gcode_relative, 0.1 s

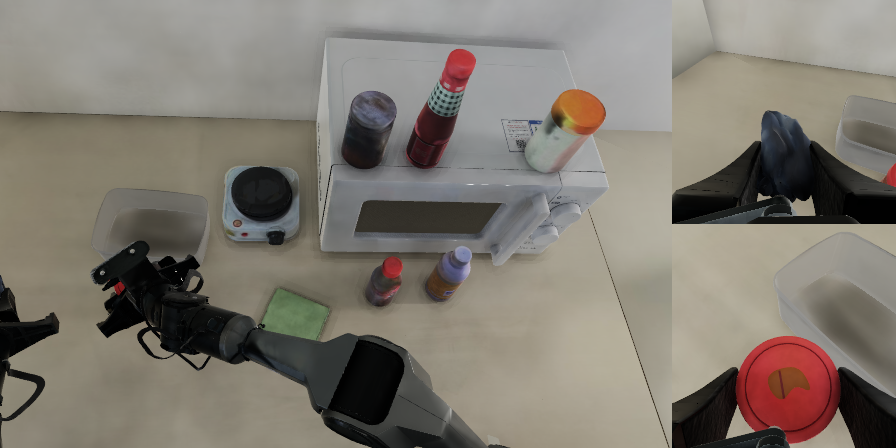R 327 217 85, 52 48 -70, 67 -74 -1, 68. L 259 369 190, 87 25 -42, 27 -96 -1, 28. Camera 0 -4 881, 48 -11 -87, -5 -99 10

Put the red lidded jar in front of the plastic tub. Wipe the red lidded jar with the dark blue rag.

T1 G91 G1 X-0.1 Y0.3 Z0.0 A0.0 B-0.1 C0.1 S86.1
T2 G91 G1 X0.0 Y0.0 Z0.0 A0.0 B0.0 C0.0 S0.0
